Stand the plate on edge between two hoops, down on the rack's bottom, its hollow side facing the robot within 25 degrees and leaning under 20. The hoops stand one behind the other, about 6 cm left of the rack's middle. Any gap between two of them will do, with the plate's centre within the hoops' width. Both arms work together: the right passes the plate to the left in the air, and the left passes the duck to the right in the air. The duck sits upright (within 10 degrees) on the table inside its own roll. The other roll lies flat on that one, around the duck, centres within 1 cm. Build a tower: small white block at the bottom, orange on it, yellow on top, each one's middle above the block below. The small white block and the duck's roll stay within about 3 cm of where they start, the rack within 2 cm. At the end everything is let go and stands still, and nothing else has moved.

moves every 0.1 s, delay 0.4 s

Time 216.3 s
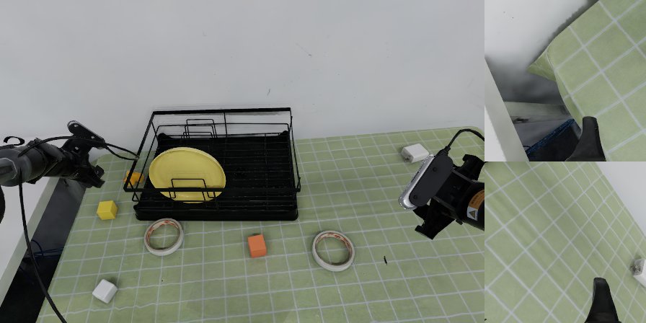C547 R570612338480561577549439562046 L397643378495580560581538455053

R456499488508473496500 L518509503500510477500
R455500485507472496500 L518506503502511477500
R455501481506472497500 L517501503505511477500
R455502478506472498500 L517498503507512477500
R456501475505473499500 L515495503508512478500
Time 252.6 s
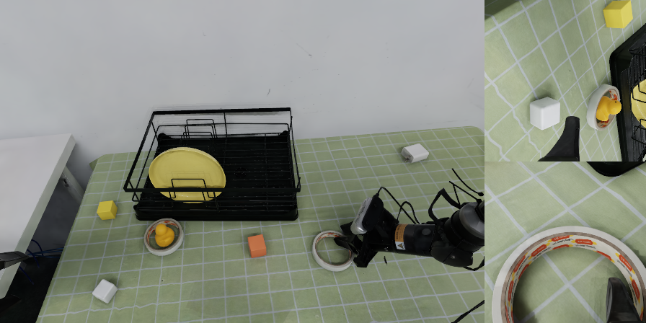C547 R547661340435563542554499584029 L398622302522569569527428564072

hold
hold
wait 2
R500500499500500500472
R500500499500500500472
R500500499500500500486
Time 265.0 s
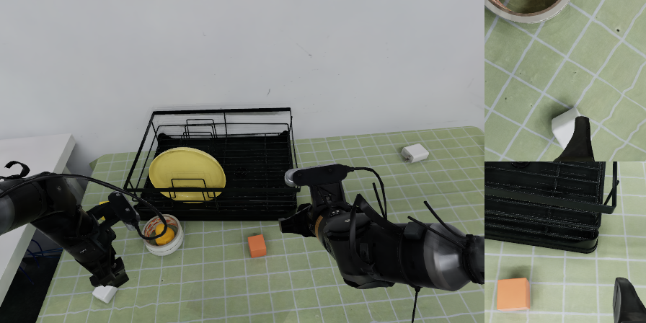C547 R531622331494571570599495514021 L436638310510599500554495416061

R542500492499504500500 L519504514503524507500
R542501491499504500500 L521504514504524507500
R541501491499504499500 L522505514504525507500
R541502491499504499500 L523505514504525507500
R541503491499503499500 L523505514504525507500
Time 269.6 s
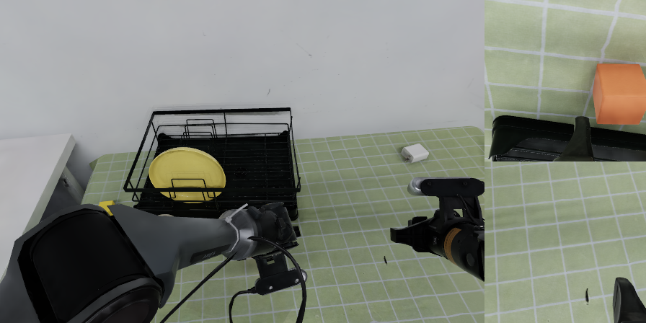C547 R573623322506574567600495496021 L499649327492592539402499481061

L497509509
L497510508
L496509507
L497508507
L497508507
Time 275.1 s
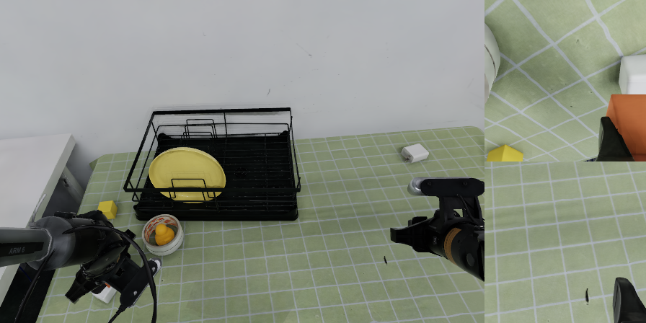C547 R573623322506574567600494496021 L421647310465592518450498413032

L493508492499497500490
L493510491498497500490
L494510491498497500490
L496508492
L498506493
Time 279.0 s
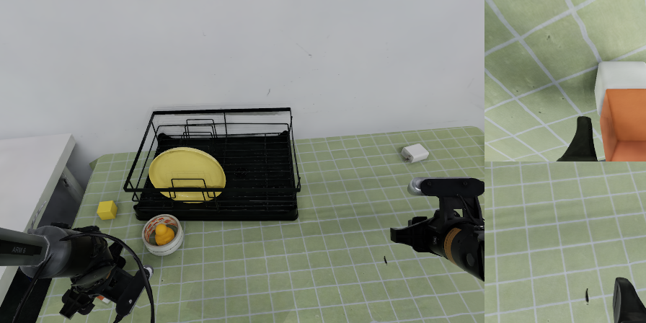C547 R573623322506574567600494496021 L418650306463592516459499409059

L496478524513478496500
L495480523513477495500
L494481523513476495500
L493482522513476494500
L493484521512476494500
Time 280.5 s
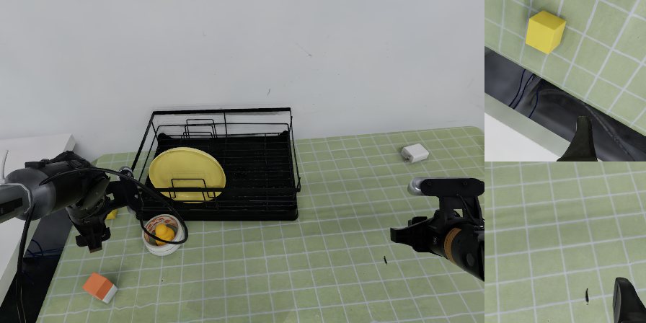C547 R573623322506574567600494496021 L417630331462589525539540417059

L493492515510475492500
L494492515509475492500
L494493515509475492500
L493494514509475492500
L493494513509475492500
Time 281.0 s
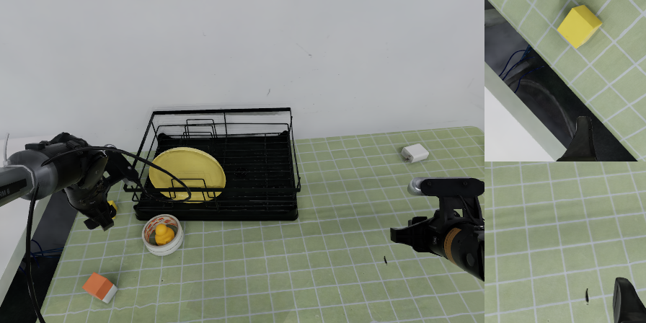C547 R573623322506574567600494496021 L415628338462589525566545439059

L493495513509475492500
L494495513509475492500
L494496513508475492500
L493497513508475492500
L493497512508475492500
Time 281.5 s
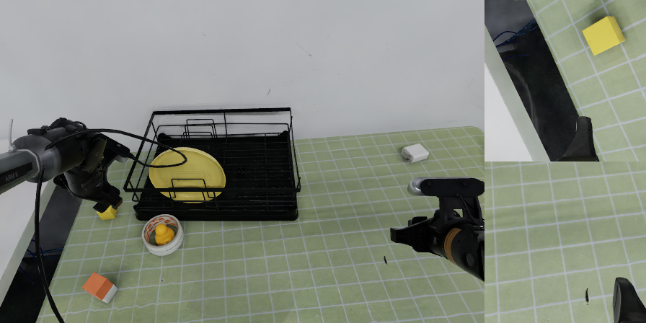C547 R573623322506574567600494496021 L414627344463590523585543468059

L493498511508475492500
L494498511508475492500
L494499511508475492500
L494500510507475492500
L493501510507475492500
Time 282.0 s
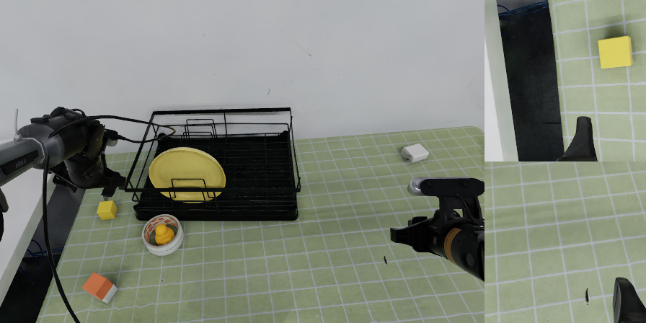C547 R573623322506574567600494496021 L412627350465591521593536501059

L493501510507475492500
L494502509507474492500
L494502509506474493500
L494503508506474493500
L494503508505474493500
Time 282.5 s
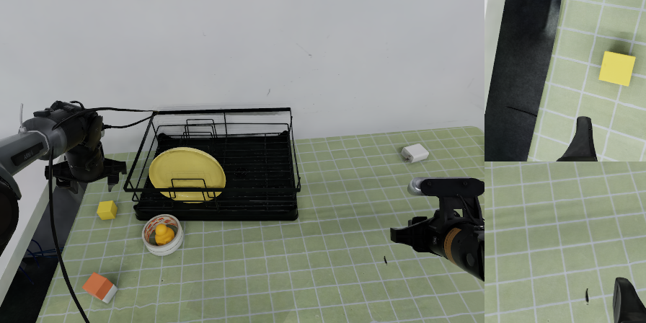C547 R573623322506574567600494497021 L411629354468593518591525534059

L494504507505474493500
L494505506505474493500
L494506506505474493500
L494506506505474493500
L494507505504474493500
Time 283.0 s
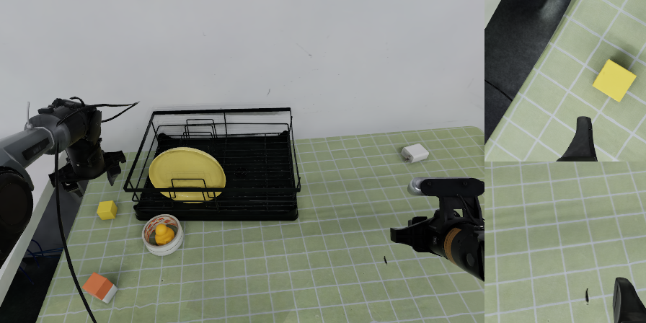C547 R573623322506574567600494497021 L409633357470595513576515563059

L495507505504474494500
L495508504504474494500
L495508504503474494500
L495509503503474494500
L495510503502474494500
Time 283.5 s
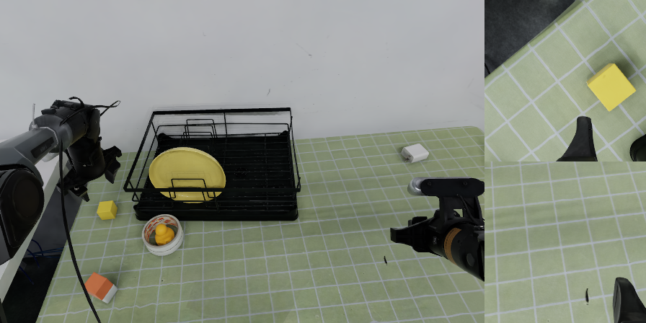C547 R573623322506574567600494497021 L407638359475596508551506586059

L495509502502475495500
L495508502502478496500
L496505501502481497500
L496504501501484497500
L496503501501485497500
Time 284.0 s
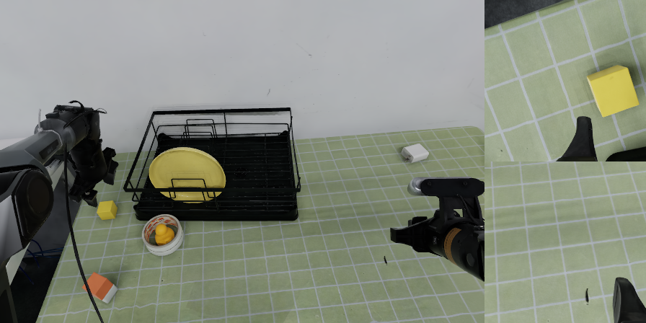C547 R573623322506574567600494497021 L406644360479598503521501598059

L496504501501485497500
L496503501501485497500
L496500501501490498500
L496497501501494499500
L497495501501497500500
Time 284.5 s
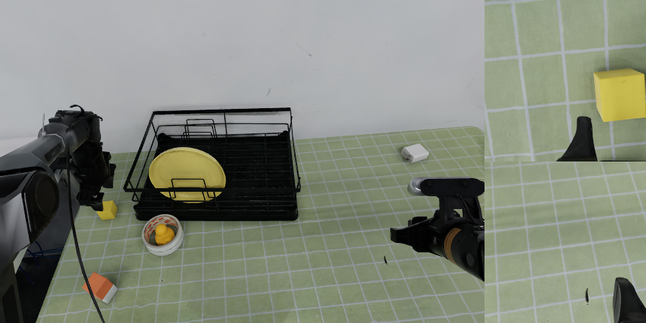C547 R573623322506574567600494497021 L405648360482598499500501600059

L497495501
L497495501
L497495501
L497495501
L497496501
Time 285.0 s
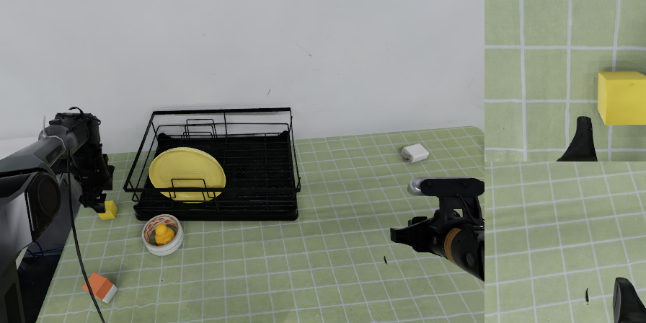C547 R573623322506574567600494497021 L405649360484599498493501600059

L499497500
L500498500
hold
hold
L498509501
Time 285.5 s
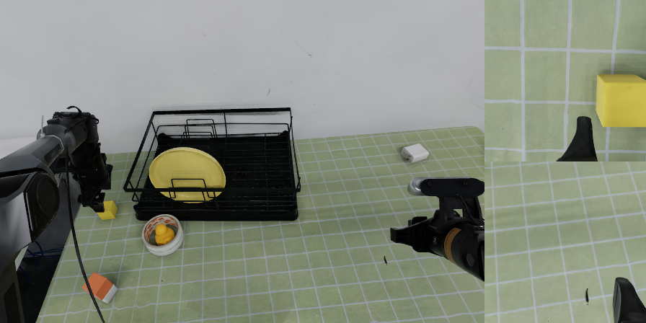C547 R573623322506574567600494497021 L404649360484599498491500600059

L497518501
L496524502
L497523501
L498522499
L498520499
L497519499
L497519499
L498518499
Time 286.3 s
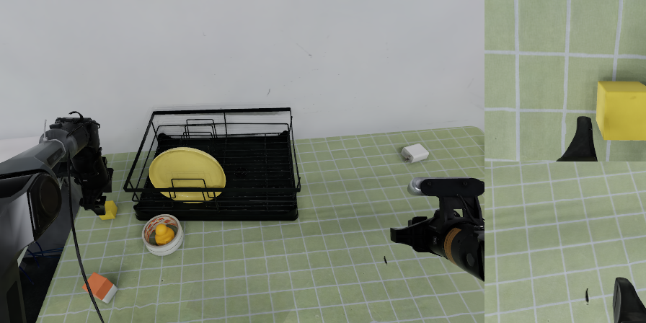C547 R573623322506574567600494497021 L403653360484599498490500600059

L498517499
L498517499
L498516499
L498513499
L498511498
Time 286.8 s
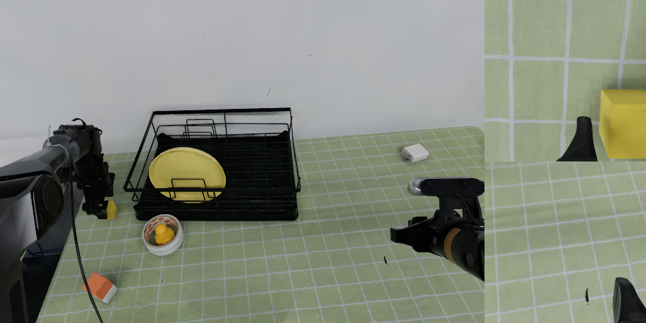C547 R573623322506574567600494497021 L403657361484599499490500600059

L498508499
L499508498
L499508498
L499508498
L499506499
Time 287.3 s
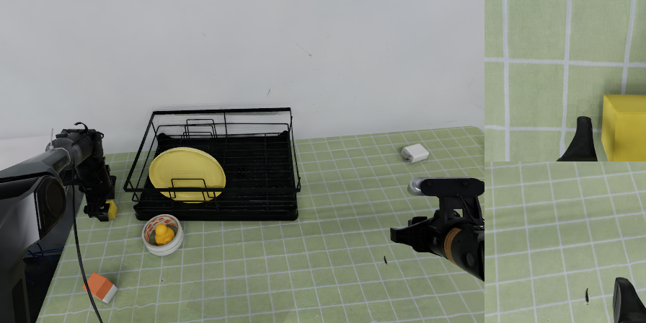C547 R573623322506574567600494497021 L403660361484599499490500600059

L499504499
L499502500
hold
hold
hold
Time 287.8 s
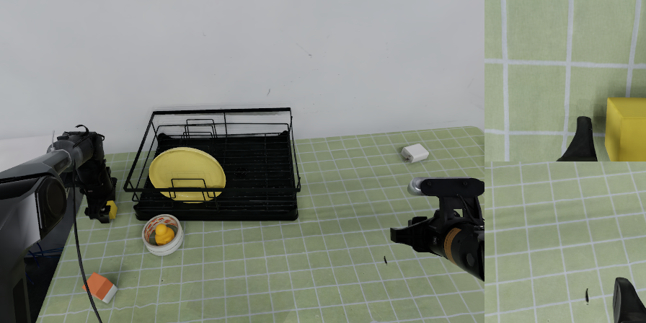C547 R573623322506574567600494497021 L403661360485599498490500600059

hold
L500499500500500500463
L500499500500500500463
L500499500500500500477
L500499500500500500493
L500500500500500500493
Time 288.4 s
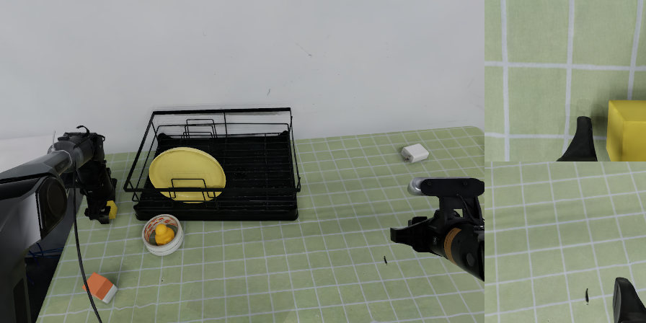C547 R573623322506574567600494497021 L402662360484599498491500600046

L500500500500500500493
L500486500
L500473499
L502464493501502500490
L504458488501505500490
L507464478501508500490
L509472470499510500490
L511477465500511500490
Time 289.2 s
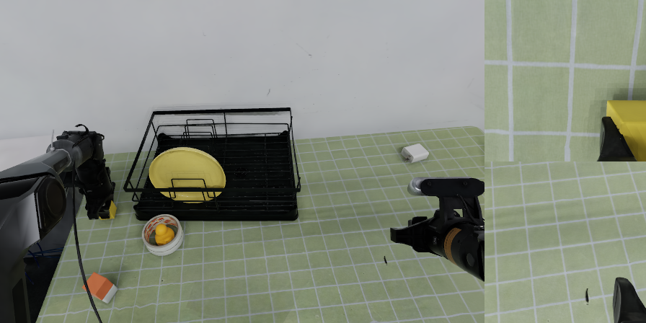C547 R573623322506574567600494497021 L402658360484599498490500600031

L512478465501513500490
L512480469502513501490
L512482469502513501490
L512483467502514501490
L512485468502514500490
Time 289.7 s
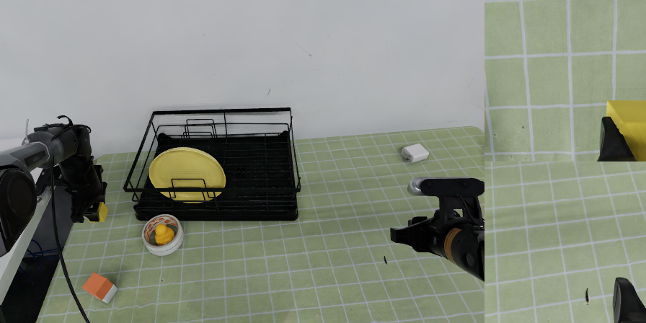C547 R573623322506574567600494497021 L406646346484599498501502600031

L513487467502514500490
L513489465501514501490
L513491466501514501490
L512494467501514501490
L511496471502513500490
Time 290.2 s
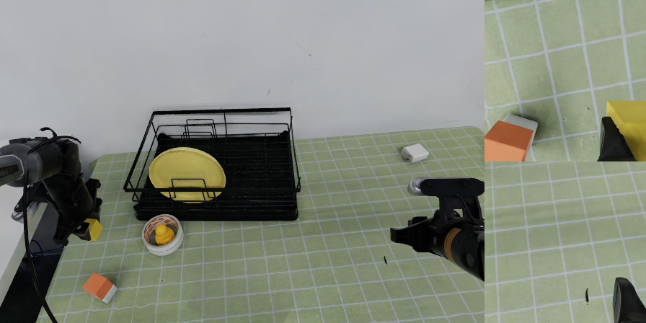C547 R573623322506574567600494497021 L410640332484599501516501599031

L510497475502511500490
L509497480502510500490
L508497486502508500490
L506500490501506500490
L505503493501505500490
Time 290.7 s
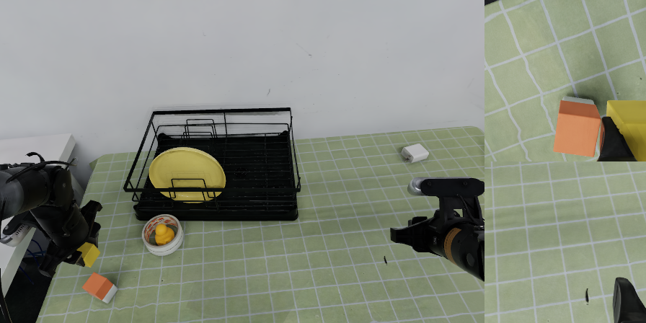C547 R573623322506574567600494497021 L415639317485599504531502595031

L505504495501504500490
L504504496502504500490
L504504496502504501490
L504504496502504501490
L504504496501504500490
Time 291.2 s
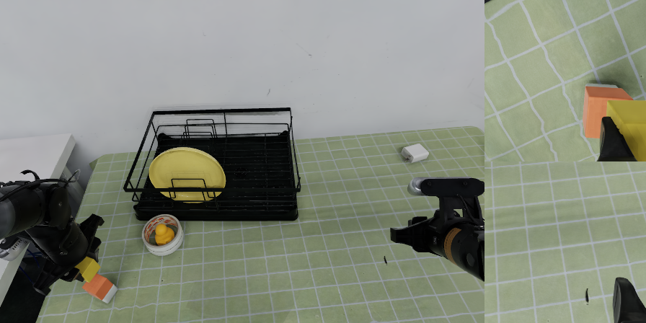C547 R573623322506574567600494497021 L417640312485599504537501593031

L503501499502503500490
L502499501
L502498501
L502498501
L502498501
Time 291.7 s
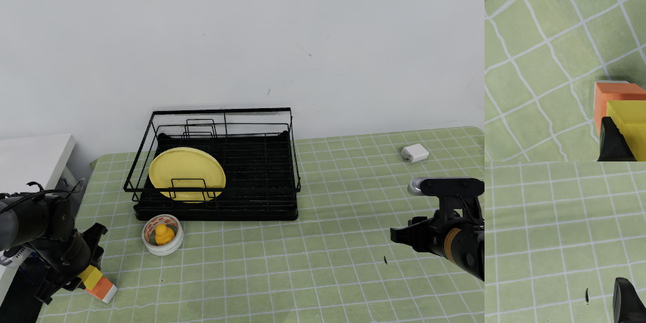C547 R573623322506574567600494497021 L417642309485599505540501592031

L502498501
L502498501
hold
hold
hold
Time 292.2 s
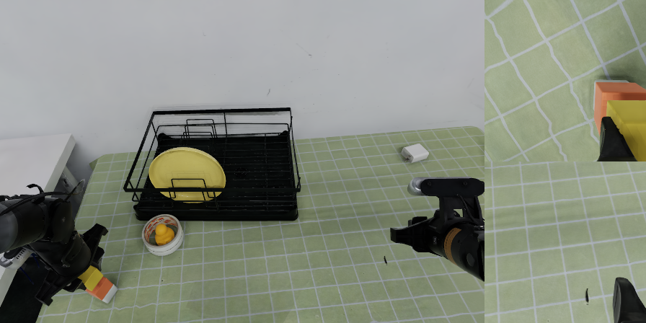C547 R573623322506574567600494497021 L418642310485599506540500592031

hold
L500504500
L499507500
L499509500
L499511499
L499513498498499499490
L499514498497498499490
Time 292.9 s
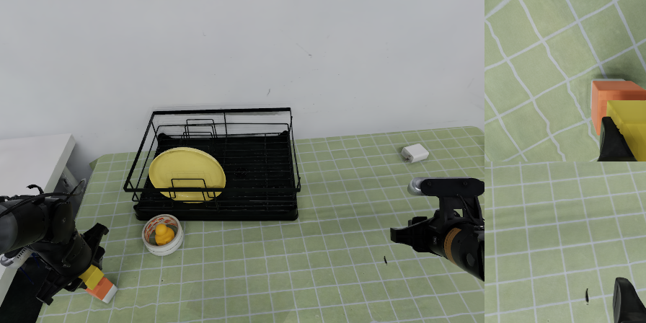C547 R573623322506574567600494497021 L418642310485598508542499591031

L499510498498498500490
L500507498
L499505498
L499505498
L500505498
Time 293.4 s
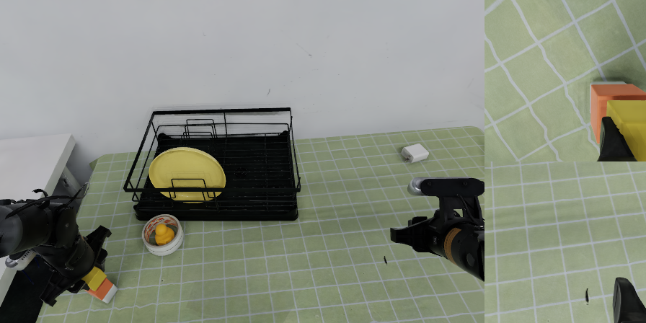C547 R573623322506574567600494497021 L418645310485599508543499590031

L500505498
L500504498
L500502499
hold
hold
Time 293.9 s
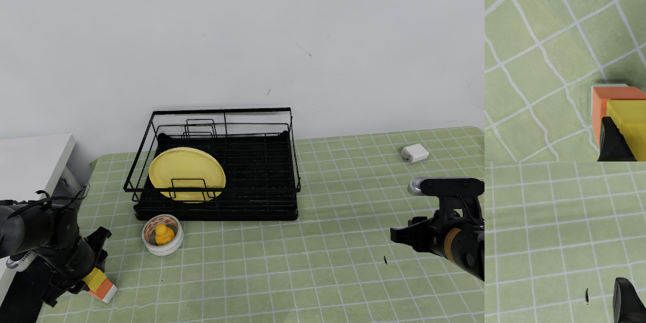C547 R573623322506574567600494497021 L418646310485599508542500591031

L500500500499500500531
L500500500499500500531
L500500500500500500520
hold
hold
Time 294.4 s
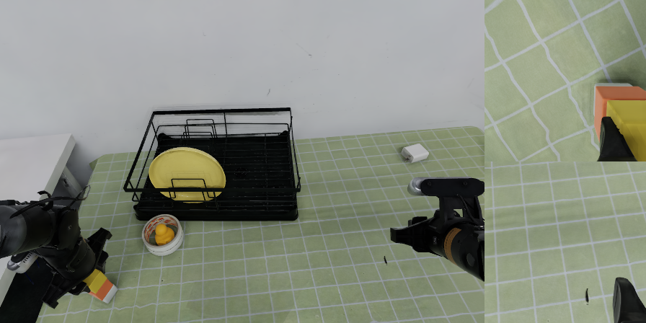C547 R573623322506574567600494497021 L418646310485599507541500591040

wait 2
L501485500
L502471499
L503461497
L504458494
L505463483
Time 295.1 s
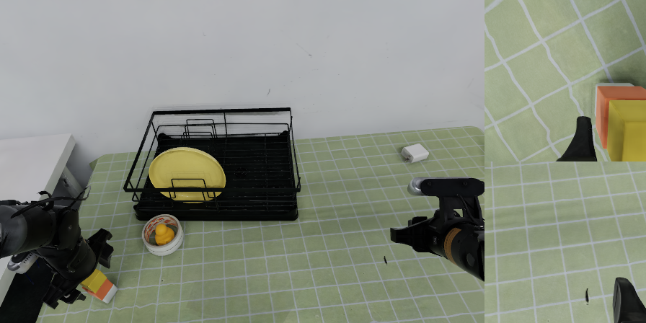C547 R573623322506574567600494497021 L418646310485599507541500591059

L507468474
L506480479
L504491486
L503497493
L502499496
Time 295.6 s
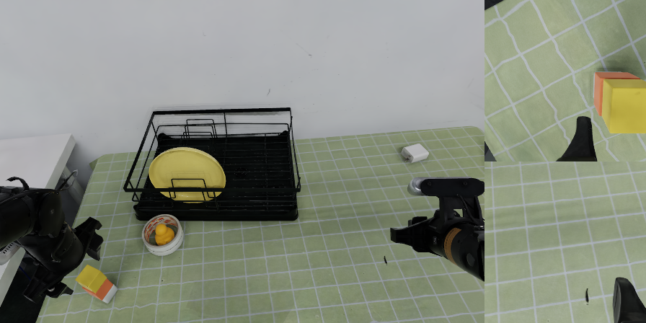C547 R573623322506574567600494497021 L418631306484598508541499591059

L502499496
L502499496
L502499497
L501499498
hold
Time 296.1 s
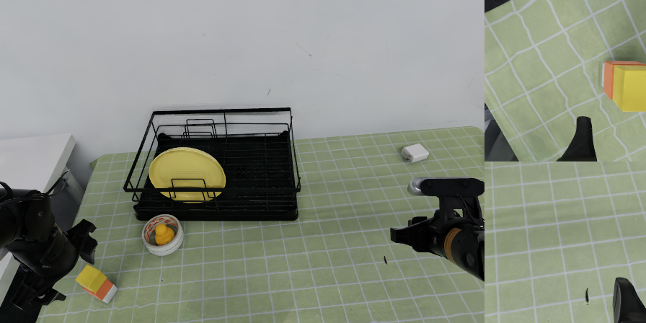C547 R573623322506574567600494497021 L419629304484598508541500591059

hold
hold
hold
hold
hold
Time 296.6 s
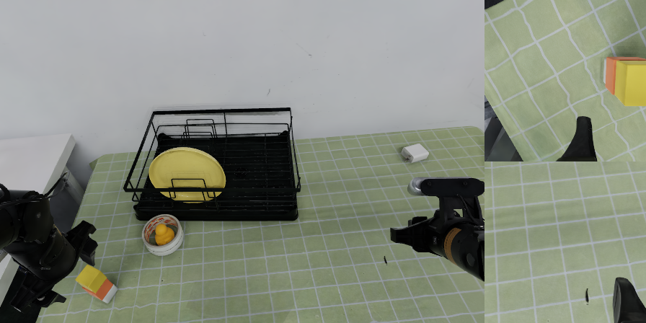C547 R573623322506574567600494497021 L420629303484599507541500591059

hold
hold
hold
hold
hold
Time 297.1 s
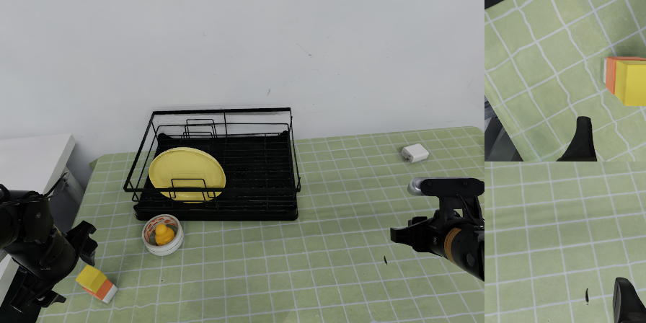C547 R573623322506574567600494497021 L420629303485599507541500591059

hold
hold
hold
hold
hold
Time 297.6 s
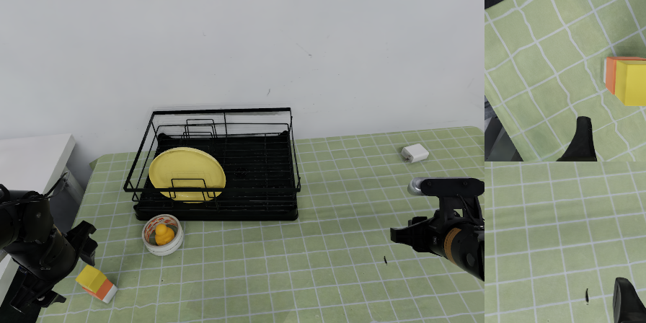C547 R573623322506574567600494497021 L420629303485599507541500591059

done
